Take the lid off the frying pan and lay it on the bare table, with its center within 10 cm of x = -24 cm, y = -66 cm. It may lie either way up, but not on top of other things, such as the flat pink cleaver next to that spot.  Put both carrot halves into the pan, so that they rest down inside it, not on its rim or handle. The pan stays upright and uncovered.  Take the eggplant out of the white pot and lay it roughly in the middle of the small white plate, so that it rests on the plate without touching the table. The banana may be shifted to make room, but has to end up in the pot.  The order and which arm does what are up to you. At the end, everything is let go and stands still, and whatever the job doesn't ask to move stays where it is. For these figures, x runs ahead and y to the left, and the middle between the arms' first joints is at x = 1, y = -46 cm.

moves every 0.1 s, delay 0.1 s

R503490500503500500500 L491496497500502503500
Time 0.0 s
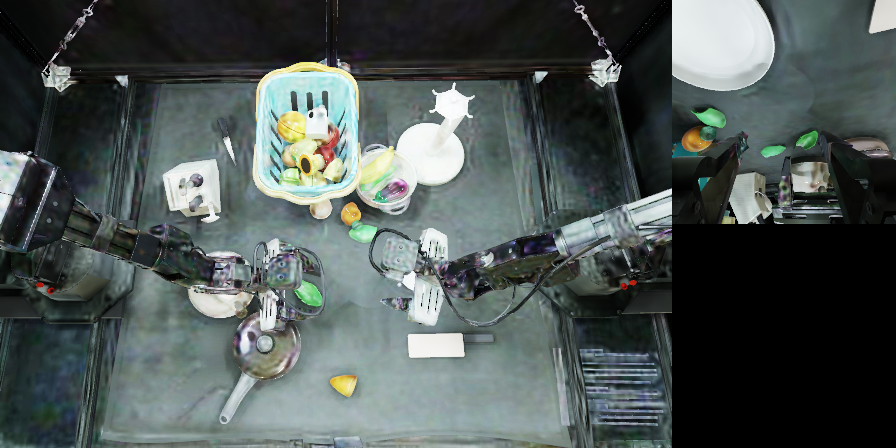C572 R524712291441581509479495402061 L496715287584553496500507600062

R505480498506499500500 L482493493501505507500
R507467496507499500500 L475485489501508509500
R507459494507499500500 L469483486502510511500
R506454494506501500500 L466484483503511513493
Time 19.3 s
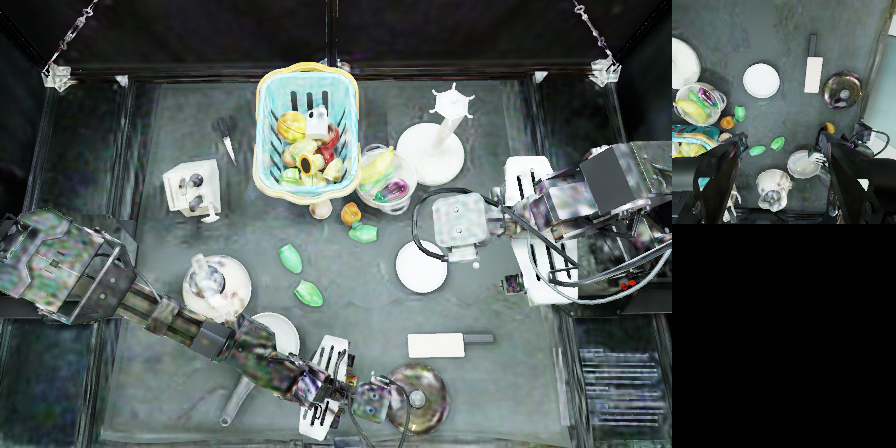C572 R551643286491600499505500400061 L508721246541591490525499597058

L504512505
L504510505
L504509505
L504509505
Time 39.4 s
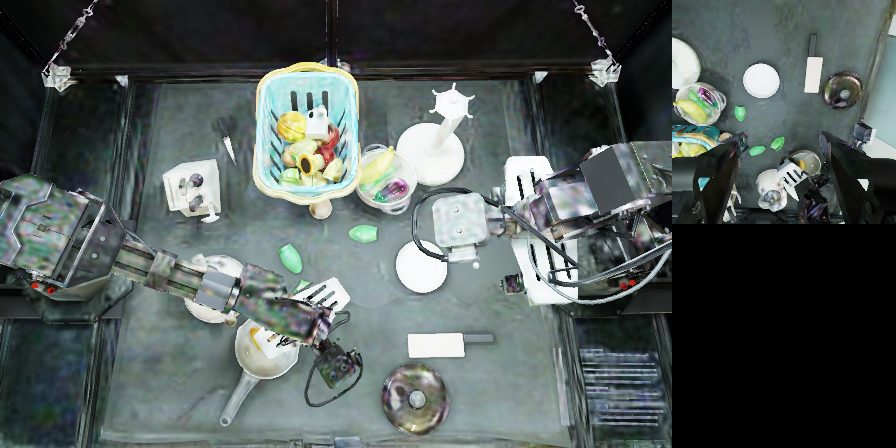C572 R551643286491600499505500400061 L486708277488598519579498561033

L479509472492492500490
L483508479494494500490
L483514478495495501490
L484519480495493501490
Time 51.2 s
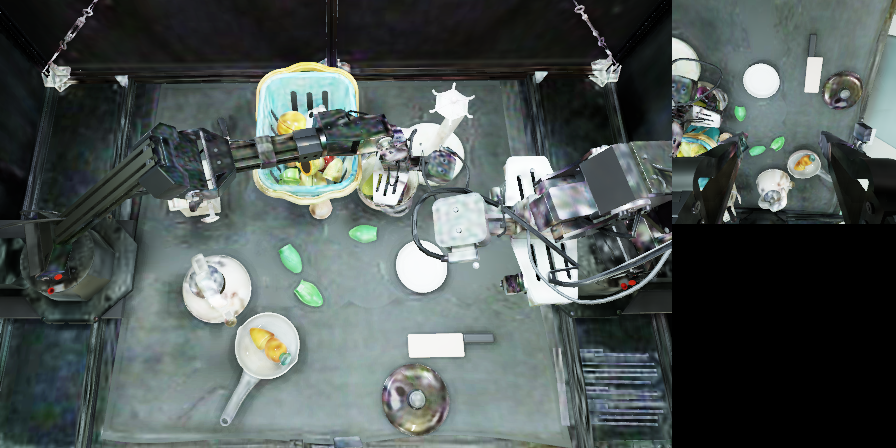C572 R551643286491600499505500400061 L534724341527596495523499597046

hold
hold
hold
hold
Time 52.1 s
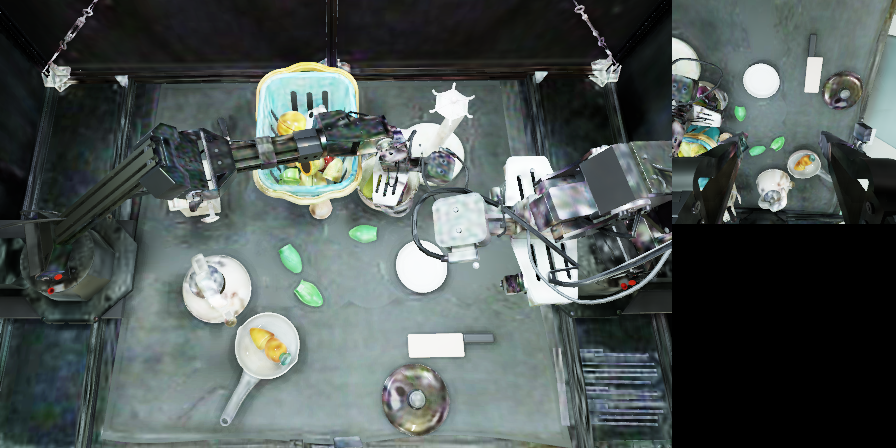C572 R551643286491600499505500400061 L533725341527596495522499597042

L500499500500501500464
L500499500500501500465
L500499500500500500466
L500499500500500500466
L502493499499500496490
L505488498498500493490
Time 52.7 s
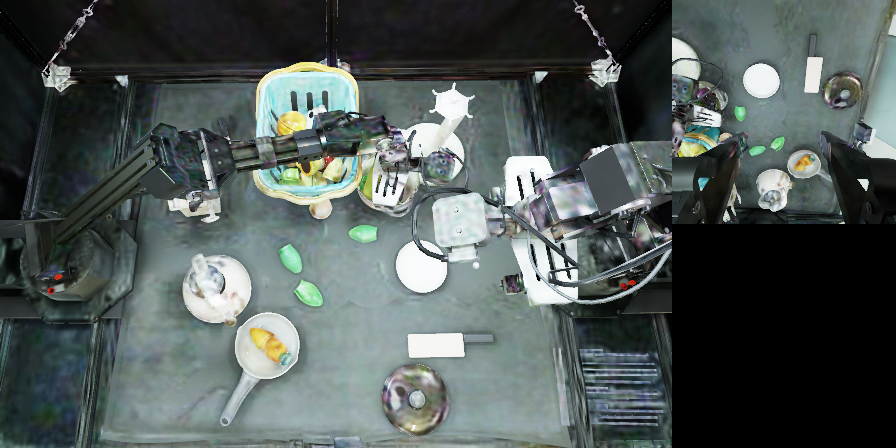C572 R551643286491600499505500400061 L533725341527596495522499597035

L507482498498501490490
L508477500498500488490
L508471501497499486490
L507469503497499485490
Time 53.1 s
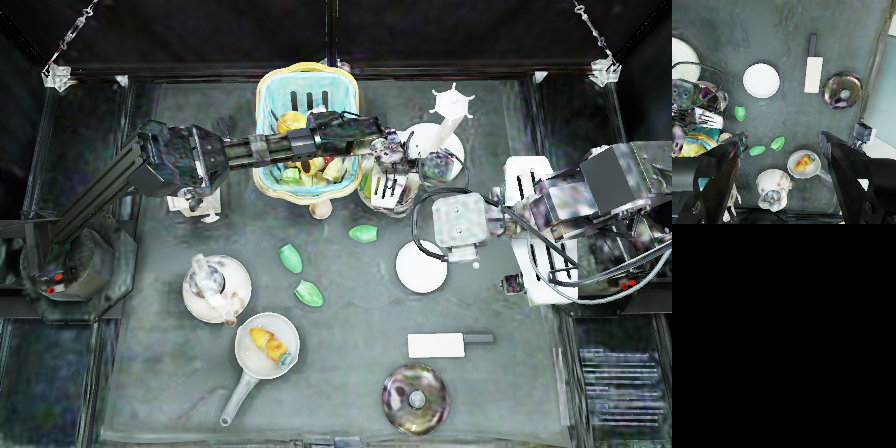C572 R551643286491600499506500400061 L535723338536593491524500597035

L506467505498499487490
L505467505498498489490
L505463503499499493490
L505460503500499495490
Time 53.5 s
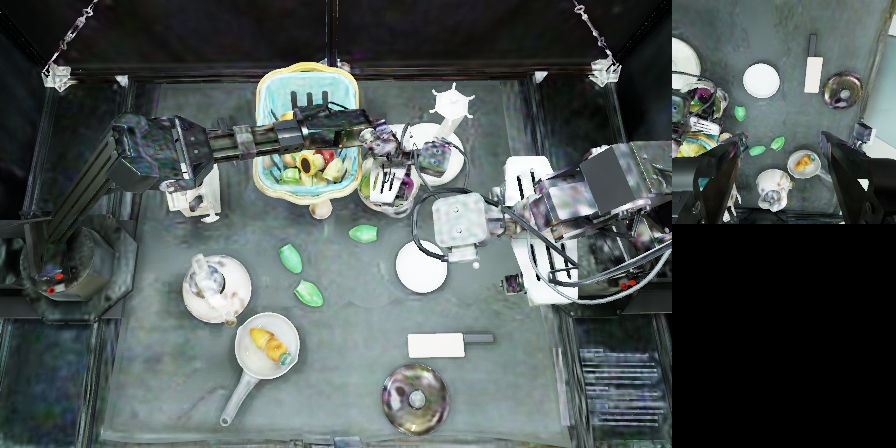C572 R551643286491600499505500400061 L537715338547588488524500597035

L503469504501499497490
L503476505501498497490
L503484504501499497490
L504485504501499497490
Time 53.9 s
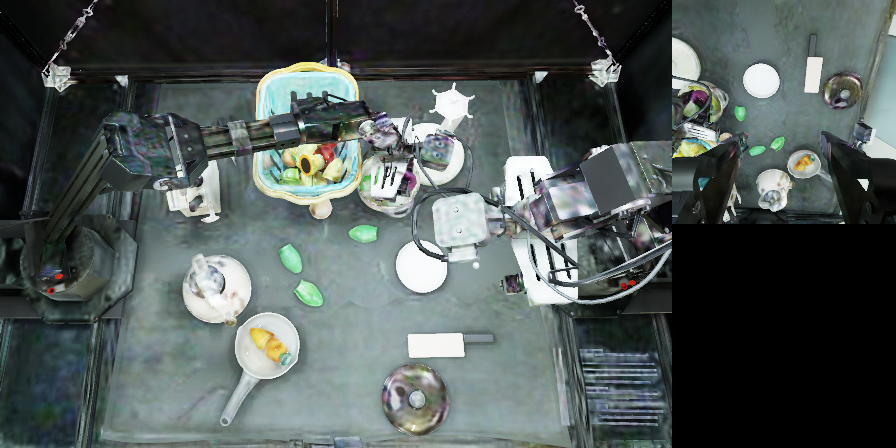C572 R551643286491600499505500400061 L537710338547587488524501597035

L504485504501499497490
L503486504501499497490
L503488504
L502493503
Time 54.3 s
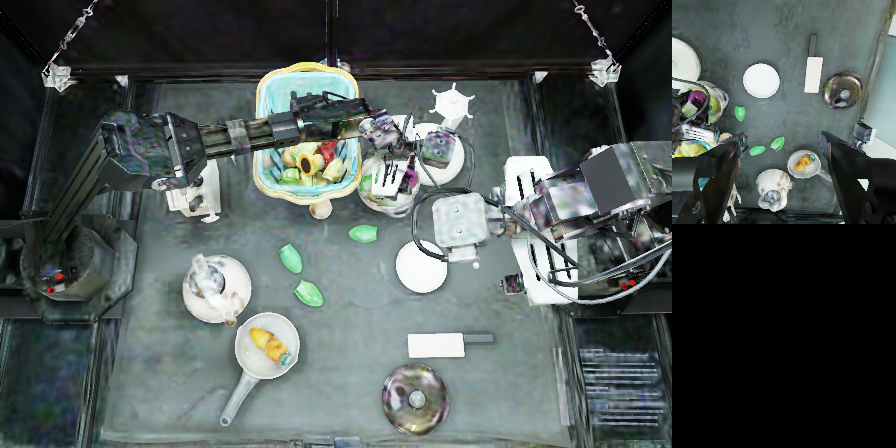C572 R551643286491600499505500400061 L538707338549586488524499597035

L501497503
L500499502
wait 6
L502500490501503501490
L505500479502506501490
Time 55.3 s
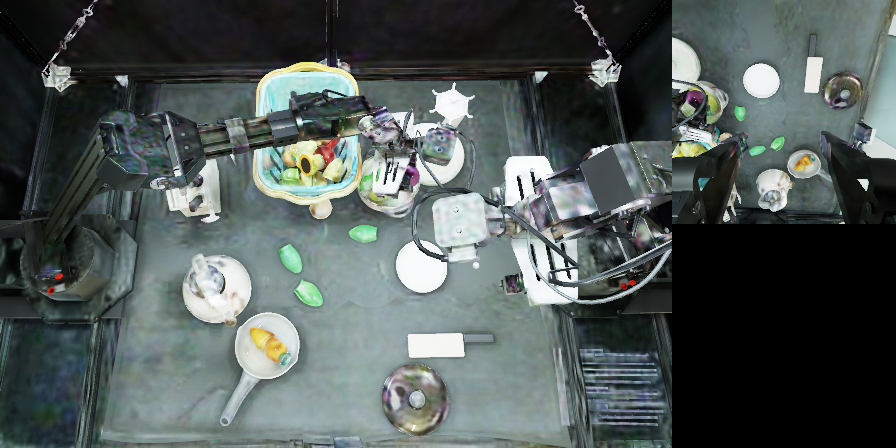C572 R551643286491600499505500400061 L538706338550586489523499597035

L508502467503509502490
L510505453504512503490
L511510447504512504490
L510517449503511505490
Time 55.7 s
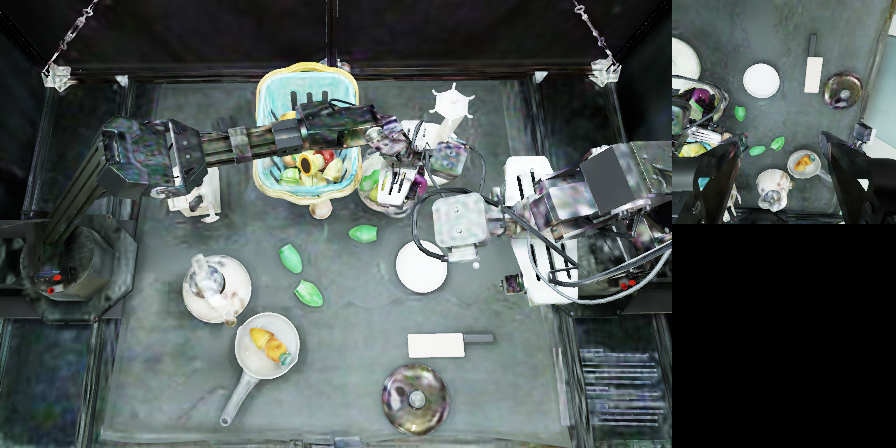C572 R551643286491600499505500400061 L541702330549586489531494595035

L509520452503511506490
L508521454503510506490
L508521454504510505490
L508522453504511505490
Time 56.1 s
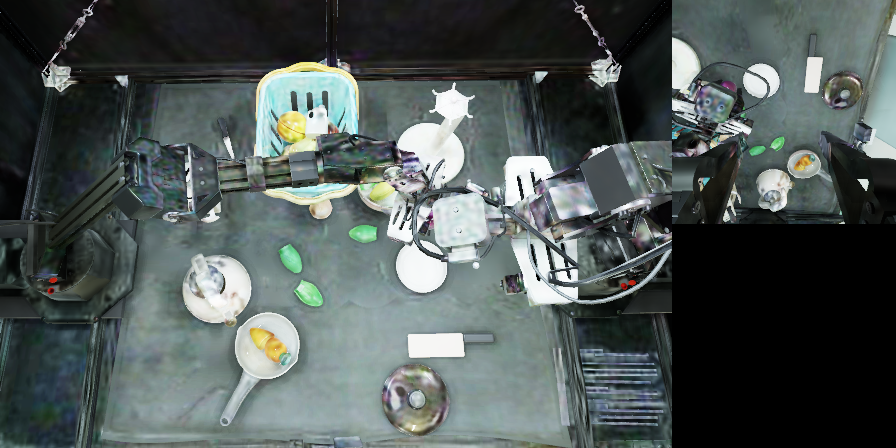C572 R551643286491600499505500400061 L546704316545588487542492590035

L508527457504511505490
L505530464503509505490
L502527475502506504490
L500528485501504504490
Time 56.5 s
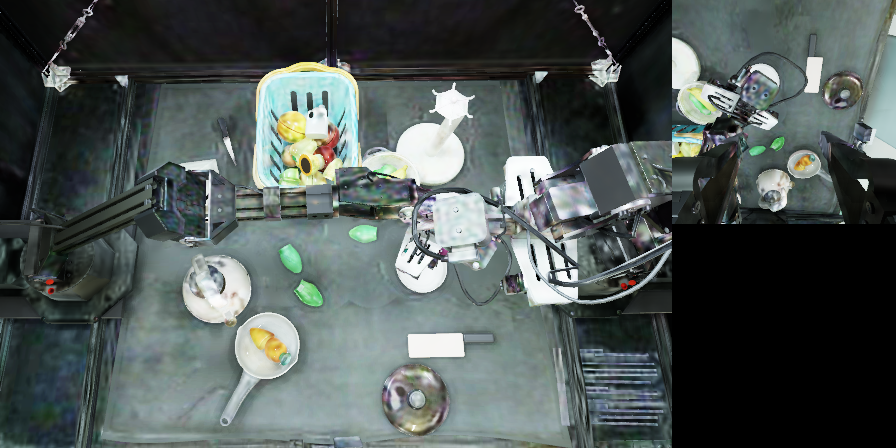C572 R551643286491600499505500400061 L549709303541590486551490585035

L499528490501503503490
L499528491501502503490
L498526491501502502490
L497527491500502503490
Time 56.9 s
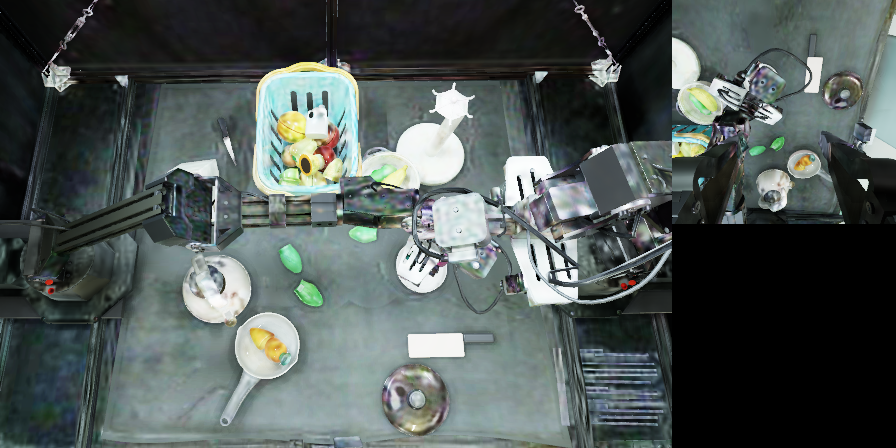C572 R551643286491600499506500400061 L550713302541590487552489585035

L496526491500502503490
L495527492500502504490
L495526492500502504490
L494527492500502504490
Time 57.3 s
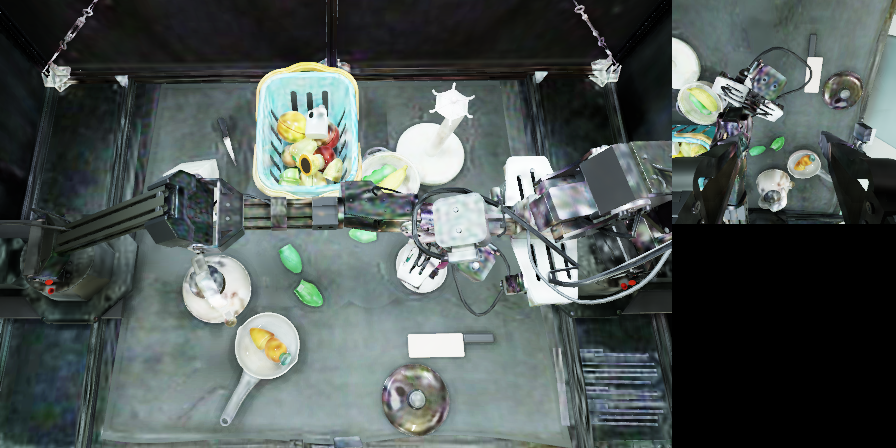C572 R551643286491600499506500400061 L551716301541590487552489585035

L495524492500502503490
L495521492500502503490
L495519492500503503490
L495517492500503504490
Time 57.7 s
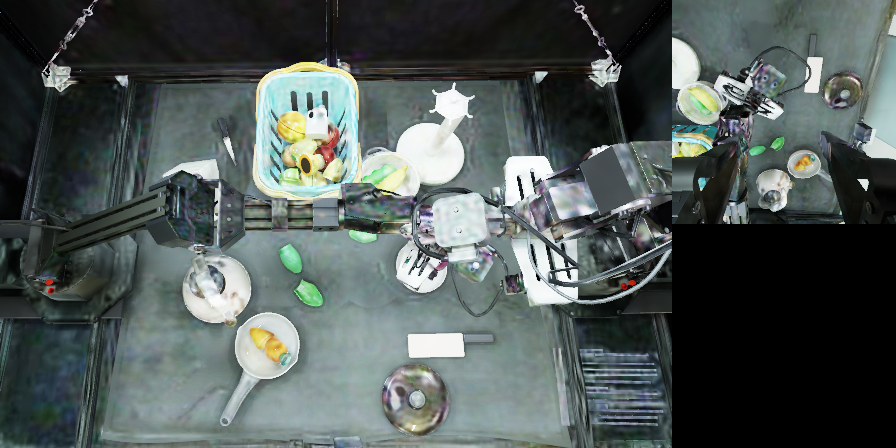C572 R551643286491600499506500400061 L551718301541590487552489585035

L494518492500502504490
L495516493500502503490
L496511494
L497508496
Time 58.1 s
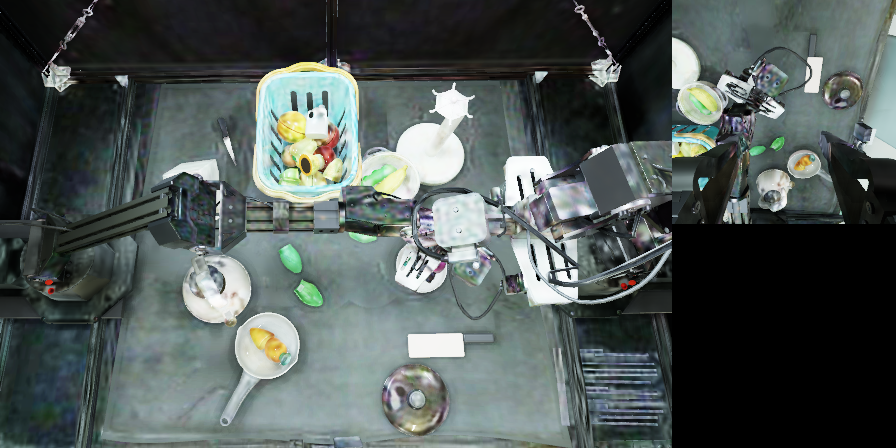C572 R551643286491600499506500400061 L550720301540591486553490584035

L499505497
L499503499
hold
hold
